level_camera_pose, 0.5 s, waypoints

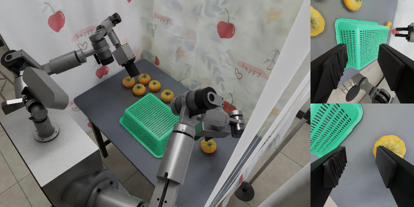R 225 943 585, -25 94 25, 97 24 7, 46. L -117 850 939, 48 71 -50, 49 -70 -52, 46. Camera 1065, 0 76 65, 100 0 0
R556736396475594525597524507046 L471712485548571450549430448046

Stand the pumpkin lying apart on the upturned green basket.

R568732399493598520595500533046 L471712485548571449549430448046
